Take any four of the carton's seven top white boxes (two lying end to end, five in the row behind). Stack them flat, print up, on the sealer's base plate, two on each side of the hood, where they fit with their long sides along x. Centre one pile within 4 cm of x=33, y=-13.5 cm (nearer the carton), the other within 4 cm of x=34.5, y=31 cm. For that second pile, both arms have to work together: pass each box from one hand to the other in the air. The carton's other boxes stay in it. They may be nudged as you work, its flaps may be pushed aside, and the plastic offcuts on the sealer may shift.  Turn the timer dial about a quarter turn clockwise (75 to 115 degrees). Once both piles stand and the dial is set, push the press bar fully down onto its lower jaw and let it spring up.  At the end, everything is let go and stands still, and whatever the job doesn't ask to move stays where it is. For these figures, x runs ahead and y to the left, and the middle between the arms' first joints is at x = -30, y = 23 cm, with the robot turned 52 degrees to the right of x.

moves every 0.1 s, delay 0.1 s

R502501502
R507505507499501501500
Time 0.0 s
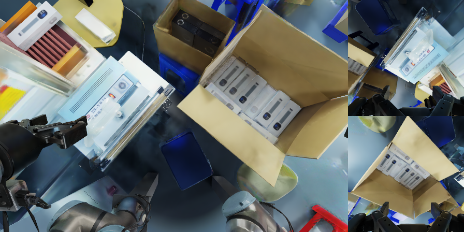C583 R601594249500588547400497505088 L436596257503589545400501505087

R514511516498503503500
R523519527496505504500
R532529539494508506500
R539540551492510507500
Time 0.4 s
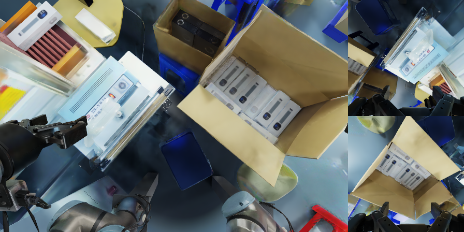C583 R603597253499589546400495508088 L436596257503589545400501505087

R544553562491512508500
R546569572489513509500
R546585580488515509500
R534570563491512507500
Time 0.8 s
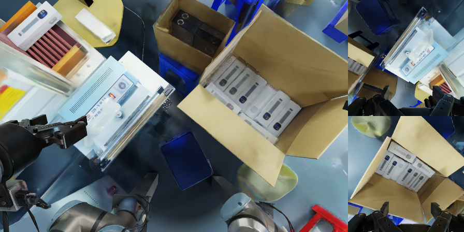C583 R614609266497592539402489517088 L436596257503589545400501505087

R530583566490513506500
R526598569489514506500
R522619575487516506500
R516599559490513505500
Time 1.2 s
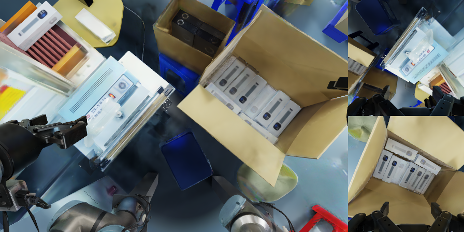C583 R622629283495595531405486529088 L436596257503589545400501505087

R510614559489514504500
R502627556488514503500
R500603544491511502500
R494619543490513502500
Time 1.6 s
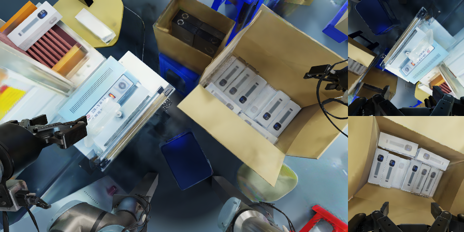C583 R625656298495597523410486542088 L436596257503589545400501505087

R487631538489514501500
R488606529491511501500
R482619525490512500500
R477625519490512500500
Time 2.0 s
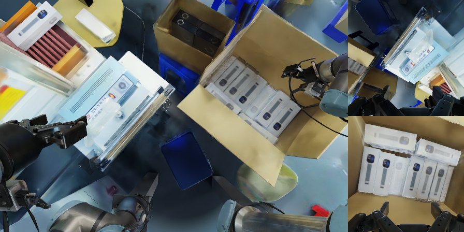C583 R623684307496599515415488552088 L436596257503589545400501505087

R481600513493509500500
R476607508492510499500
R474607503493510499500
R472609499492510498500
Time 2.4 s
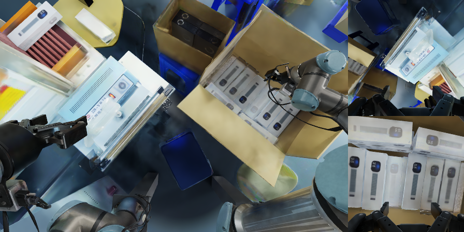C583 R618711311497600508420492560088 L436596257503589545400501505087

R472603495493510498500
R475588493494508498500
R481565493496506498500
R488542495497504499500
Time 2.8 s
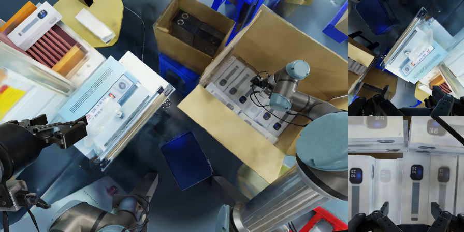C583 R612735310499600502425497566088 L436596257503589545400501505087

R493525497
R496513499
R498507500
R499503500
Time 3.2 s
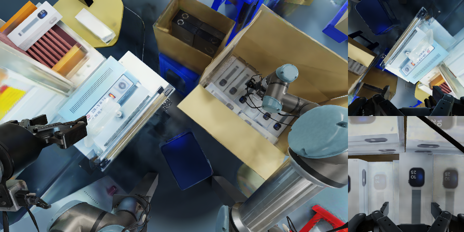C583 R610743309499600500427499568088 L436596257503589545400501505087

hold
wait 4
R499502502503500503500
R497504503505500505500
R496506504507500507500
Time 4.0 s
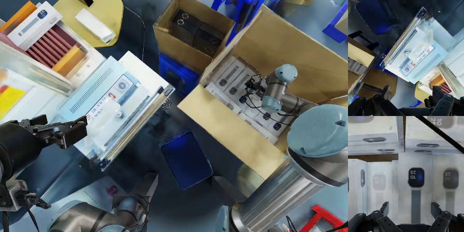C583 R609743310499600501427498568088 L436596257503589545400501505087

R496506503507500508500
R496506504507500508500
R496506503507500508500
R496505503507500508500
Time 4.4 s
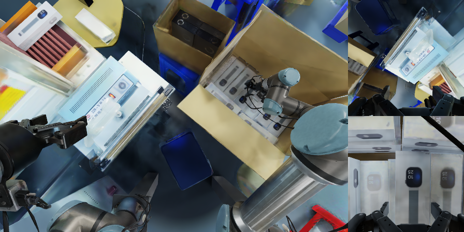C583 R608745311492599508427489568088 L436596257503589545400501505087

R497505503507500507500
R497504503506500506500
R497504502505500506500
R498503502504500505500
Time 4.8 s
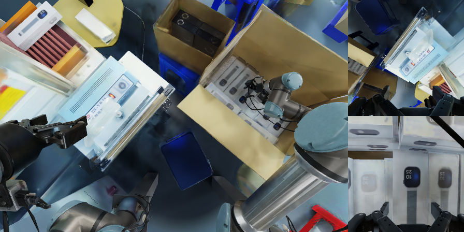C583 R607746312486598513428481567088 L436596257503589545400501505087

R498503501503500503500
R499503501
R499504500
R499504500
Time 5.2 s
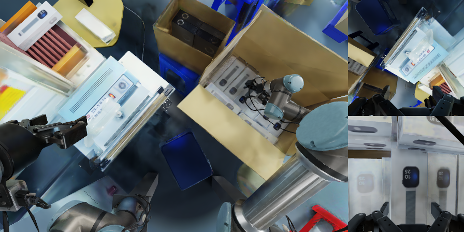C583 R607747312484598515429478567088 L436596257503589545400501505087

R499504500
R499504500
R499504500
R499504501
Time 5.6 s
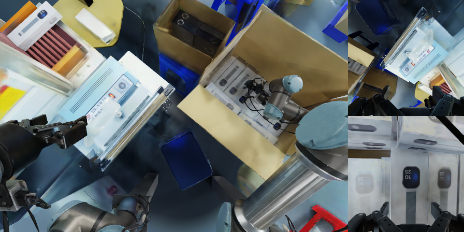C583 R607748312484597516429478567088 L436596257503589545400501505087

R499504501
R499503501
R499502500
R500502500
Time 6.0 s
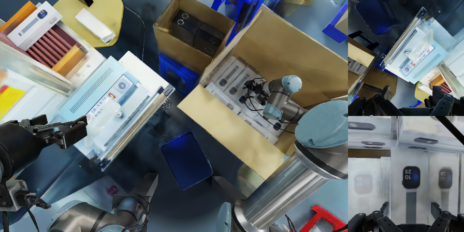C583 R607749312484597516429478567088 L436596257503589545400501505087

hold
hold
hold
hold
hold
R500500500
R500501500
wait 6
R500501499
R501502499
R502502498
R503502497
R503501497
R503501496
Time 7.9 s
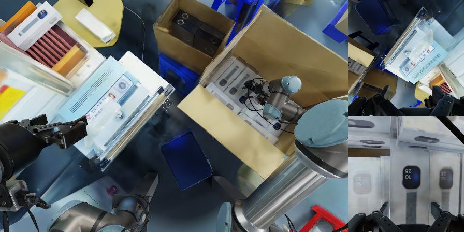C583 R607749313484597516429477566088 L436596257503589545400501505087

R503502495
R503501495
R503501494
R503501494
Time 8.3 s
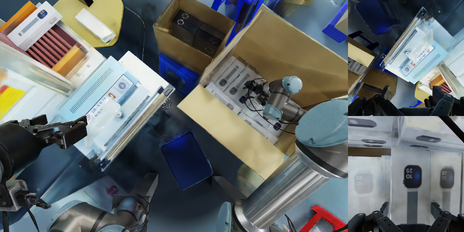C583 R607749312484597516429477566088 L436596257503589545400501505087

R504501494
R504501494
R504501494
R504501494
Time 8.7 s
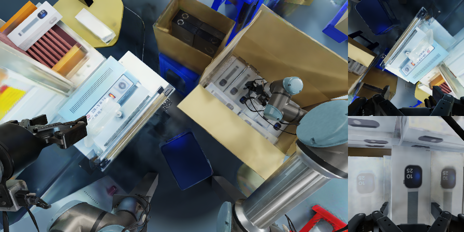C583 R608749312484597516429477566088 L436596257503589545400501505087

R503501494
R503501494
R502501495
R502501496
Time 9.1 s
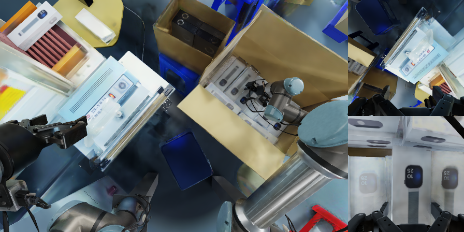C583 R609749311484597516429477566088 L436596257503589545400501505087

R501501497
R501501497
R500501497
R500501497
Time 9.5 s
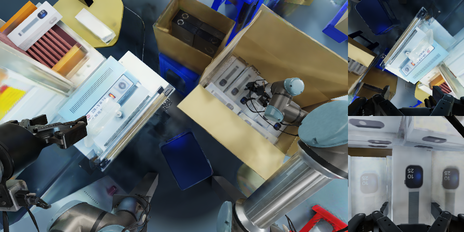C583 R609749310484597516429477566088 L436596257503589545400501505087

R500501497
R500501497
R500501497
R500498497
R500496498
R499496498
R498497500
R498499501
R498501502
R500502500
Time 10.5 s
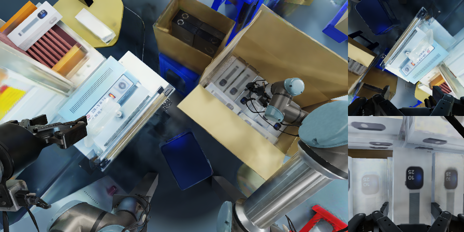C583 R609749310484597515429477567088 L436596257503589545400501505087

R502503499
R505504496
R507504494
R508505491498500499500
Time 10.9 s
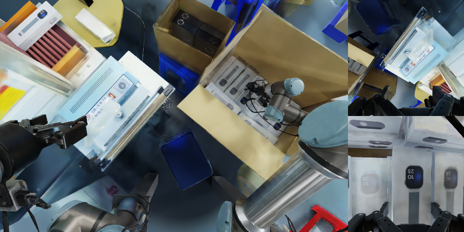C583 R610750310484597516429477566088 L436596257503589545400501505087

R509504490496500497500
R509503491495500496500
R509502491495500495500
R508501496494500494500
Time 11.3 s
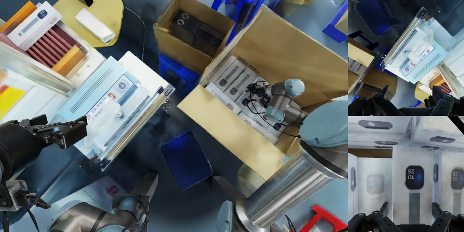C583 R612751308486598514428480567088 L436596257503589545400501505087

R506501499494500493500
R505500503494500493500
R504500504494500493500
R503501505494500493500
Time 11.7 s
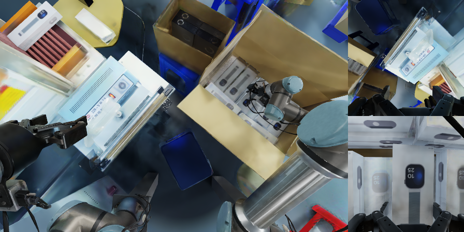C583 R613751307491599509428487568088 L436596257503589545400501505087

R502501504495500495500
R502501503496500496500
R502501503497500497500
R502501503497500498500
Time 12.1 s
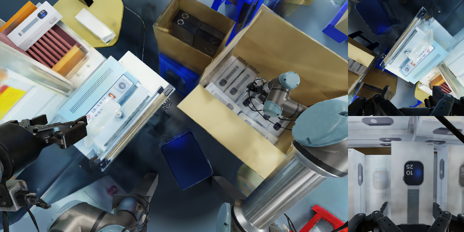C583 R614751308495600504427494568088 L436596257503589545400501505087

R502502503498500498500
R502502503
R502502503498500498500
R502502503
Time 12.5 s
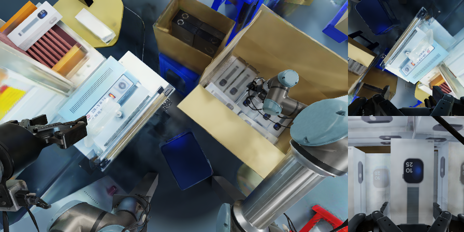C583 R615752309497600503427496568088 L436596257503589545400501505087

R502501503
R502501503498500498500
R501501502
R501501502
